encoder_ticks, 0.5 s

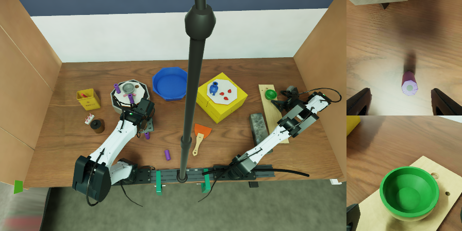R joints -54 160 139 -80 -67 -101, 404 -572 55, 69 58 -43, 64 -77 -1, 91. L joints -27 62 45 -54 -11 -32, 217 183 125, 34 7 -94, 15 -99 -2, 57. Camera -189 46 992, 47 -1 -88, -4 -100 0
1432,3873,3628,1143,1289,894,91,1744,2757,2558,1431,1920,1688,57

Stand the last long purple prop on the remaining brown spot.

1432,3873,3628,1143,1289,894,92,1692,2717,2481,1460,1921,1658,57
